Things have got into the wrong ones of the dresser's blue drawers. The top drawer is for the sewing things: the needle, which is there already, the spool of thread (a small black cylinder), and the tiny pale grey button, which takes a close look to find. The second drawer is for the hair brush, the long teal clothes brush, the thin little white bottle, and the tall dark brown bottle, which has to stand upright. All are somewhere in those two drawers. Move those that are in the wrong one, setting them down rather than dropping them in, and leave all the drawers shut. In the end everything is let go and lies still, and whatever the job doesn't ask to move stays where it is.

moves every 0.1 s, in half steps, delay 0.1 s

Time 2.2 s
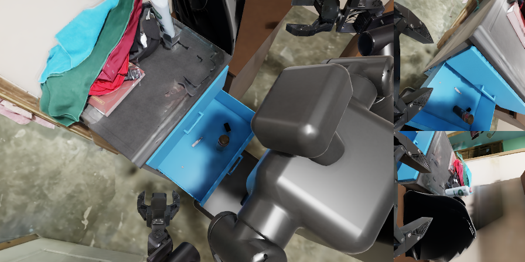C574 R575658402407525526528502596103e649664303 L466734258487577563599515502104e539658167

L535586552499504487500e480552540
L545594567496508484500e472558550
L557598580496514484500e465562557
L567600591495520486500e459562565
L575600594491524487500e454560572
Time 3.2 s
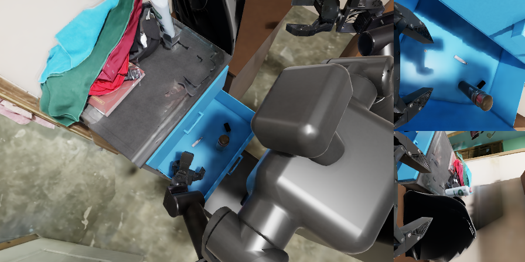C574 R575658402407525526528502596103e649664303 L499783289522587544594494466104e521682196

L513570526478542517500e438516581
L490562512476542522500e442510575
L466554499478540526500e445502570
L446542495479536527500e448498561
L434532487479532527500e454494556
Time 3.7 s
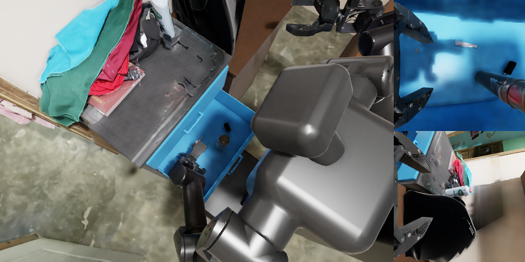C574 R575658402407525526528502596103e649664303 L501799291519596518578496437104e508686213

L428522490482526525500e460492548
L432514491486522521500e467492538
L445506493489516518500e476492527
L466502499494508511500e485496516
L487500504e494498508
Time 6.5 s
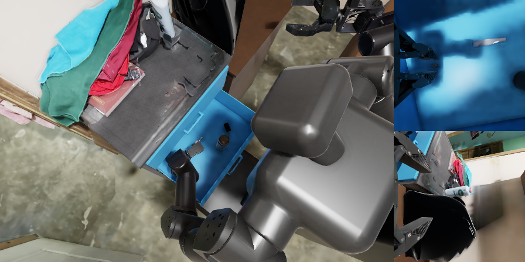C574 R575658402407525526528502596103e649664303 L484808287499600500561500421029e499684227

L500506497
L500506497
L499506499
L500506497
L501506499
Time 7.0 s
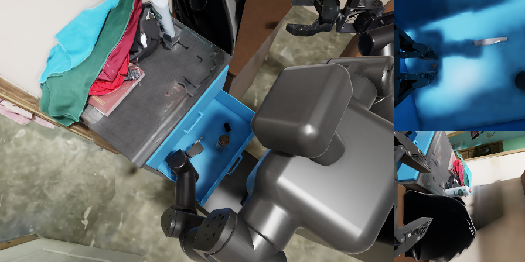C574 R575658402407525526528502596103e649664303 L483809287499600500561500421029e499684228

L501506499
L501506499
L500506497
L500506497
L500506497
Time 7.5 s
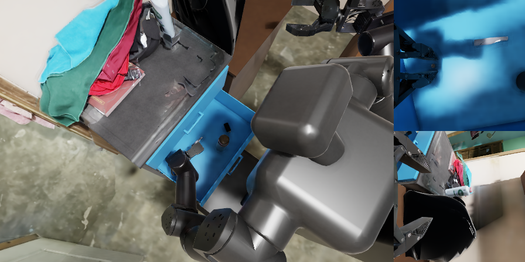C574 R575658402407525526528502596103e649664303 L484810287499600500561500421029e499684229

L501506499
L501506499
L501506499
L500500500
L500500500
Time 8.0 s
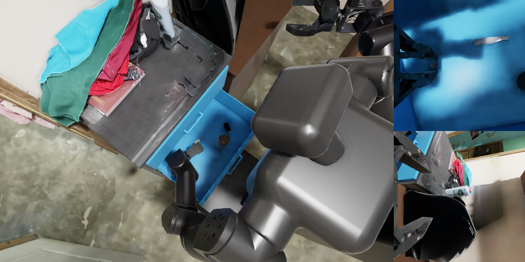C574 R575658402407525526528502596103e649664303 L483811287499600500561500421028e499684230

hold
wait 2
L500502497500500500472
L500502497500500500472
L500496497500500500481
L499498496500500500491
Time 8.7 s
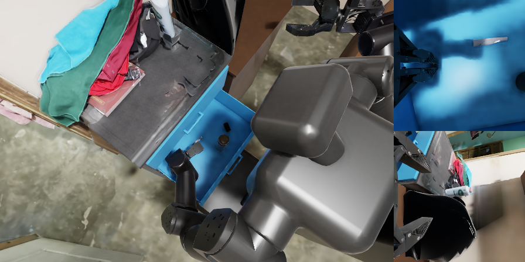C574 R575658402407525526528502596103e649664303 L483810288500600500561500421010e499684229

L500500497500500500491
L500502497500500500491
L500468494
L500434489501498499491
L497412479506494497491
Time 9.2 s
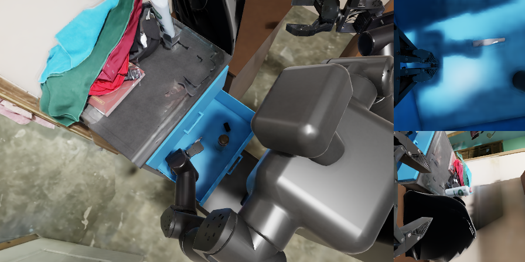C574 R575658402407525526528502596103e649664303 L484805288500600500561500421010e498683225

L493402466506492495491
L493398460507492493491
L495396462510492493491
L495396459509490495491
L493396460507490493491
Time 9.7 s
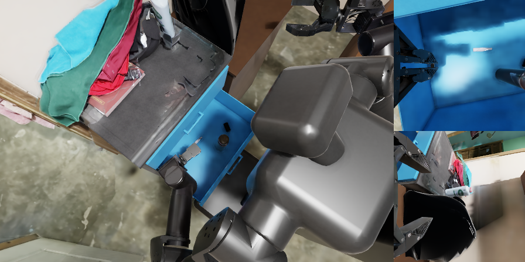C574 R575658402407525526528502596103e649664303 L483780281505600507567502426010e492676203

L496396466509490492491
L493394469512488492491
L496394471513486491491
L493392474513486491491
L494392479513486491491
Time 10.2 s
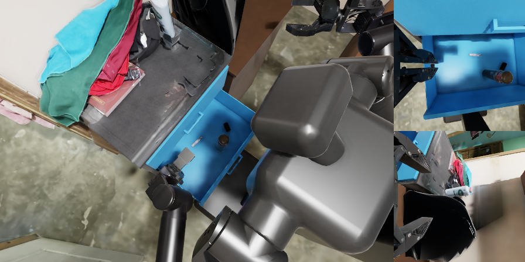C574 R575658402407525526528502596103e649664303 L483753274513597518575502434010e488663184

L494392481513484491491
L495392483515484489491
L494392481515484489491
L495394480513484491491
L498396480512484489491
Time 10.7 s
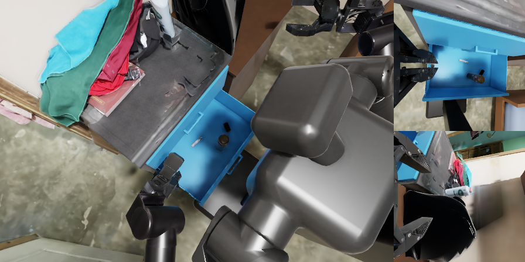C574 R575658402407525526528502596103e649664303 L483724272520592535584502446010e488647171

L499408482512486489491
L499420484510486491491
L500456492506492495491
L497486500
hold
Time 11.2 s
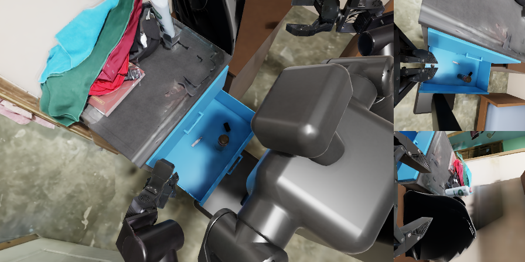C574 R575658402407525526528502596103e649664303 L482705269523587544589500454010e498645164

hold
R499504501e500500500
R493514501504498496500e499502501
R484530504509498492500e499502501
R473544500509494489500e497504503
R465558494512490486500e497504503
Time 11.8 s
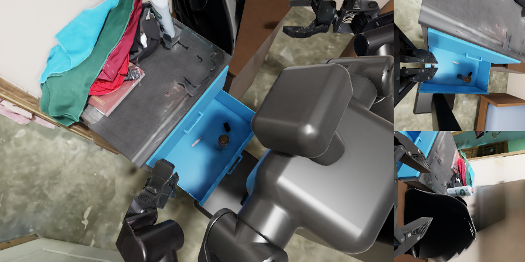C574 R573662402408528527527496596103e649664303 L482705269523587544589500454010e498645164

R452566487518486484500e496504501
R442576475518484481500e494506500
R434584460519478480500e494506500
R426588440522472480500e494506500
R420590422523466481500e494506497
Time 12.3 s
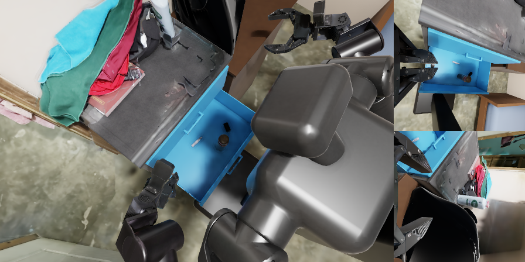C574 R560680397411540520510474596103e647666304 L482705269523587544589500454010e498645164

R416590403525462483500e494506497
R417588386523458484500e494506497
R421584366522454485500e493504495
R430578355522452488500e495504494
R440570346519452491500e495502494
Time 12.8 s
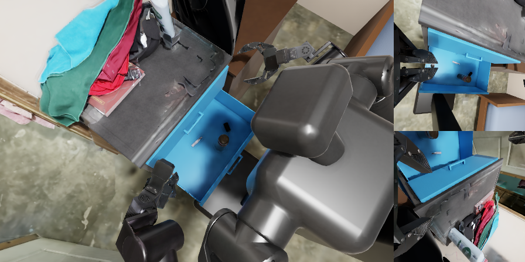C574 R540702371415552499471453583103e646667303 L482705269523587544589500454010e498645164

R453560348516452494500e495502494
R464550354513454496500e496502496
R476542370511460498500e496502496
R483530390509468498500e497500494
R491522416506476497500e499500496
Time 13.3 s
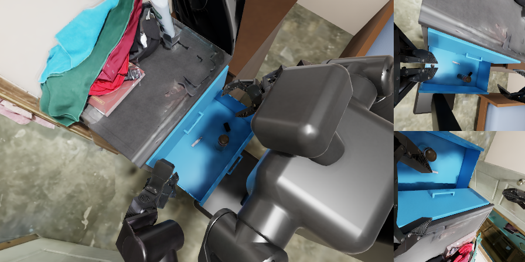C574 R530716336423558475440444557103e645668302 L482705269523587544589500454010e498645164

R497512449503486500500e500500497
R499504479501494501500e501500499
R500502494
hold
hold
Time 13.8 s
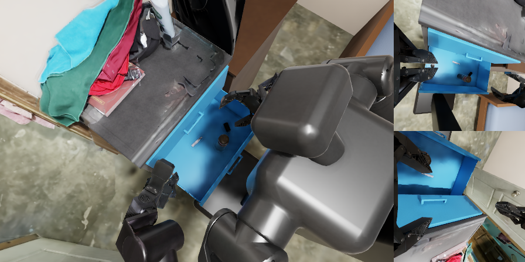C574 R529718327425559470435443550103e644668301 L482705269523587544589500454010e498645164

hold
R492510500500500500460
R483518502500500500460
R476518503500500500460e505506544
R474516505500500500460e510502556
R480520499500496500463
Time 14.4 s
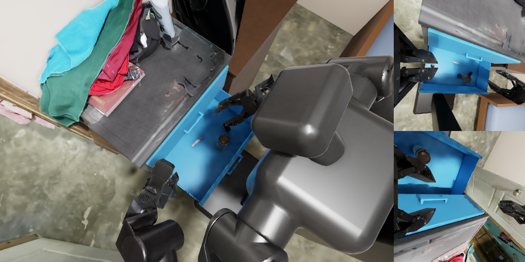C574 R525721328425559471435443551062e644669305 L482705269523587544589500454010e498645164

R486512499500498500474
R483510502500500500486
R479514503500500500495e499506534
R476518503e497506541
R479520501
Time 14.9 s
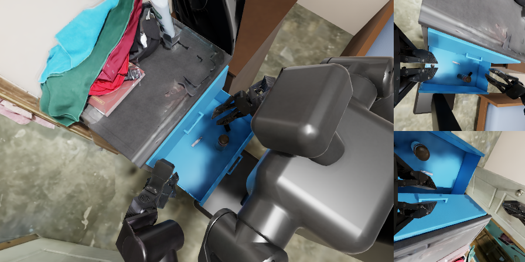C574 R521725328425559470435443550031e643671312 L482705269523587544589500454010e498645164

R476518500
R474516505
R474516505
R483510505e493506522
R483510505e495504524
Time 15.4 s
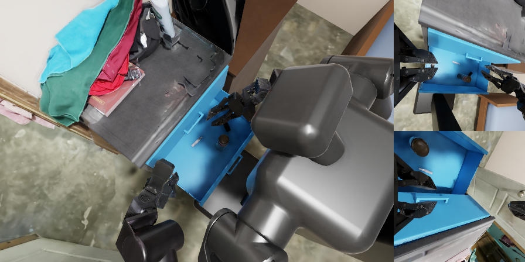C574 R516730328425559470434443550030e639674316 L482705269523587544589500454010e498645164

R481516503
R476518503
R476518503
R476514503
R479512503
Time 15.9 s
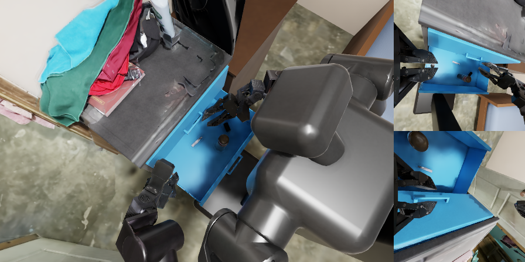C574 R512734329426560470434443550030e636676320 L482705269523587544589500454010e498645164

R480512505
R481512503e489504518
R484506501e493502520
R490508501
R491510502
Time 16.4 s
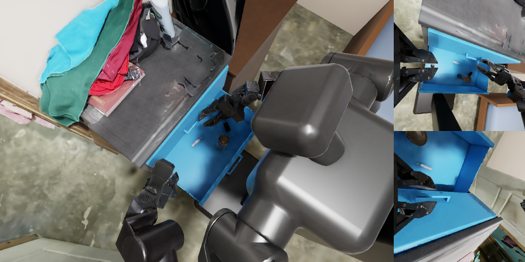C574 R507737329426559470434443550030e632678323 L482705269523587544589500454010e498645164

R493510504
R493508504
R494508503
R493508501
R493506501
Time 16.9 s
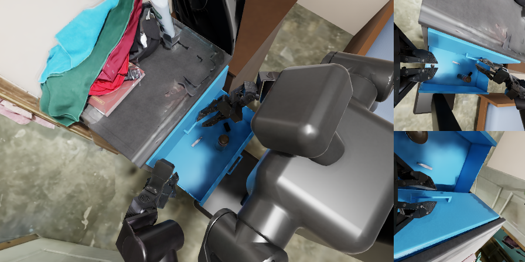C574 R506740330426559470434443550030e631679324 L482705269523587544589500454010e498645164

R491506502
R491506502
R493506501
R493506501
R494508503e497500514
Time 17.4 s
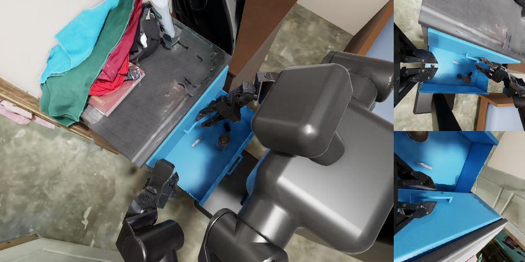C574 R505742331426560470434443550030e629680325 L482705269523587544589500454010e498645164

R491506502e497500514
R494508503
R494504503
hold
hold
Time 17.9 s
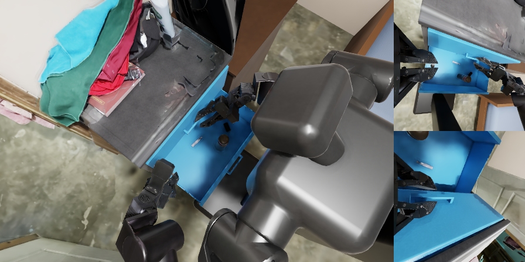C574 R504744331426560470434443550030e628680326 L482705269523587544589500454010e498645164

hold
hold
R504498496500500500477
R510500491500500500477
R521500484500500500484
R529504479499500499493
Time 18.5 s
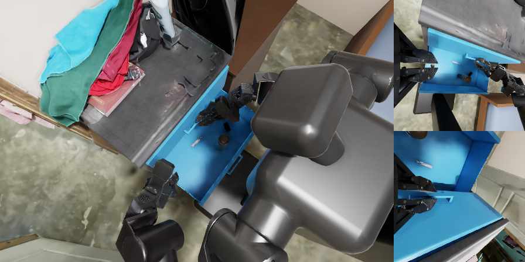C574 R504743330425559470435443550015e629680326 L482705269523587544589500454010e498645164

R523504484499500499493
R523504484499500499493
R526504481
R531506477
R529506479
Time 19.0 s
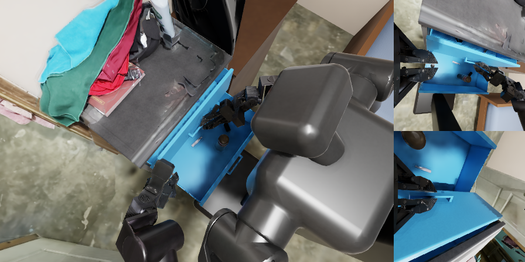C574 R509743327425559470435443551015e634677323 L482705269523587544589500454010e498645164

R531504477
R532504479
R528506480
R526506481
R529504479
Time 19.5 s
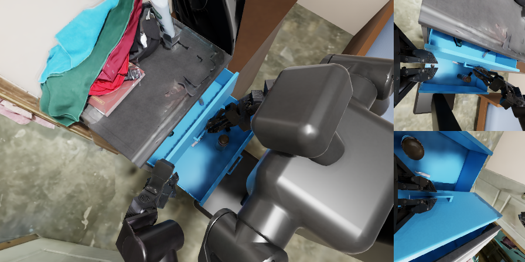C574 R515743322425558470436443551015e638675321 L482705269523587544589500454010e498645164

R534504477
R532506479
R531506477
R532504479
R532504479
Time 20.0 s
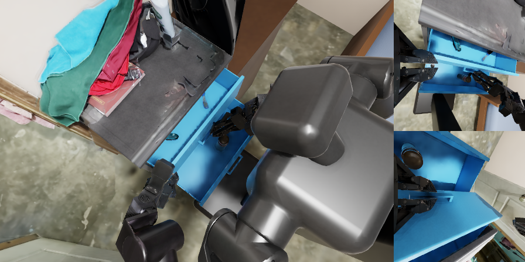C574 R521743318424558470436443551015e643671318 L482705269523587544589500454010e498645164

R526506481
R526506481
R531504480
R534506477
R532506479
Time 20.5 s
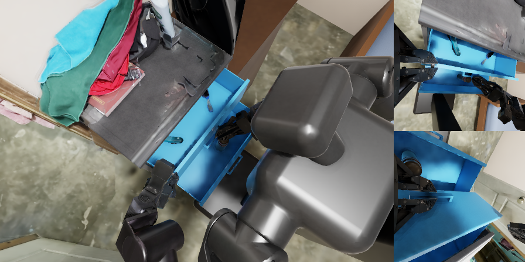C574 R526743314424558470436443551015e647668316 L482705269523587544589500454010e498645164

R531506480
R532506479
R532506479
R528506480
R528506480
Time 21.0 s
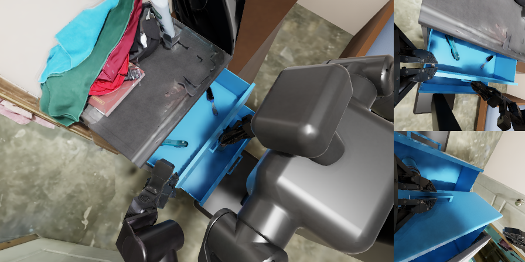C574 R532743309424558470436443551015e651664314 L482705269523587544589500454010e498645164

R531506480
R534506477
R534506477
R534506477
R534506477
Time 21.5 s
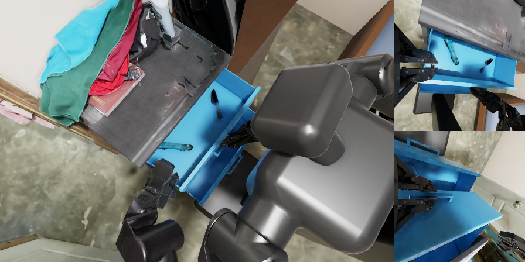C574 R537743305424558470436442551015e654660312 L482705269523587544589500454010e498645164

R534506477
R529506481
R529506481
R531506480
R534506477
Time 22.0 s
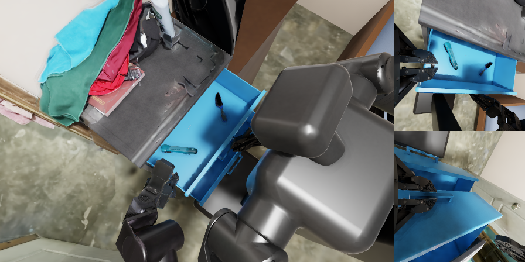C574 R543743301424558470436442551015e657656310 L482705269523587544589500454010e498645164

R534506477
R532506479
R531506480
R529506481
R528506483
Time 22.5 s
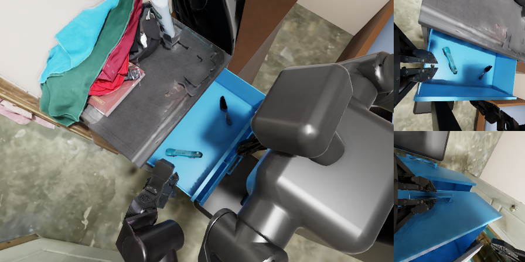C574 R548743297424558470436442551015e659652309 L482705269523587544589500454010e498645164

R523506484
R522506485
R520506487
R520506487
R520506487
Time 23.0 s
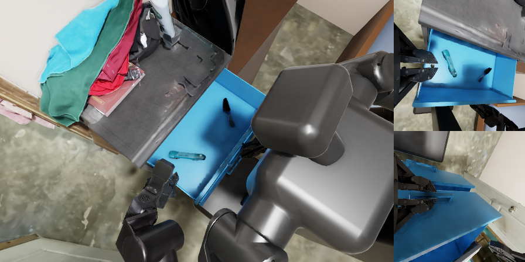C574 R551743294424558470436442551015e661649308 L482705269523587544589500454010e498645164

R520506487
R519506488
R519506488
R517506489
R517506489
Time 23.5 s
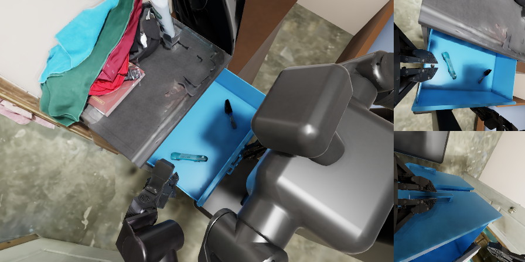C574 R554743292424558470436442551015e661647307 L482705269523587544589500454010e498645164

R517506489e502492487
R519506488e502492487
R517506489
R517506489
R517506489
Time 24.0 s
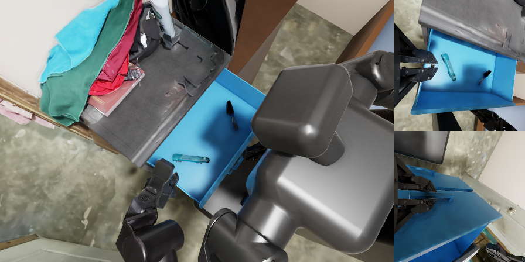C574 R556743291424558470436442551015e662646306 L482705269523587544589500454010e499645164

R517506489
R514506492
R512506495
R510506496
R510506496
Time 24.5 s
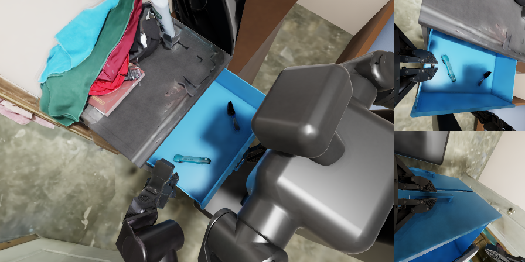C574 R557743290424558470436443551015e662645305 L482705269523587544589500454010e499645164

R509506498
R509506498
R509506498
R509506498
R507506496
R506506497 L500502500e504504499
R507506499 L500506500501498499491e507508502
R507506499 L501514504e507514505
R506506497 L500524506499496496491e504524510
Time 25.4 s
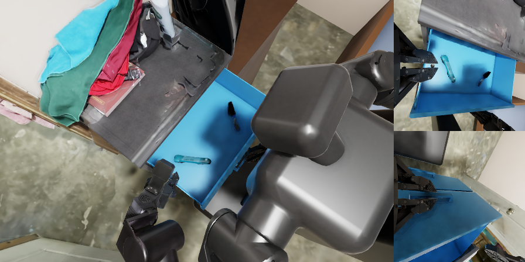C574 R557743290424558470436443551015e662645305 L483706269523587544589500454010e499646164

R506506497 L502530511499496493491e504532516
R507506499 L502534517502498493491e506538519
R507506499 L508540523502498493491e509544524
R506506497 L513546529500500492491e506550530
R506506497 L522548536500504492491e503552538
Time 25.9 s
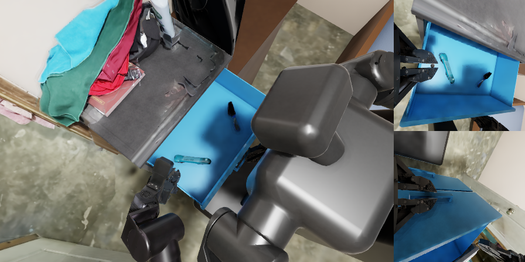C574 R557743290424558470436443551015e662645305 L484715273527585544590495456010e501654169

R507506499 L529550544500506492491e502554544
R507506499 L540552553500510492491e501556551
R506506497 L547552560499514493491e496556558
R506506497 L557550565500518494491e493554566
R507506499 L564548569500522497491e491550570
